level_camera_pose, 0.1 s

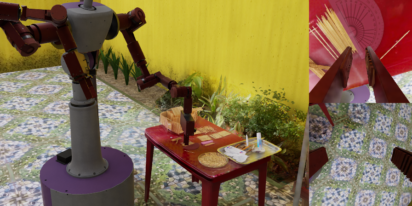R -234 404 1195, 39 88 -27, 0 -29 -96, 92. L 175 851 1702, -1 100 0, 12 0 -99, 18. Base. Camera 881, 0 34 94, 100 0 0
R441601549539588473500471404092 L544713675499600500512500401018 B500500500

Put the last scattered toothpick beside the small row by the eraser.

R442601549539588473500471404092 L544713671499600500490500400019
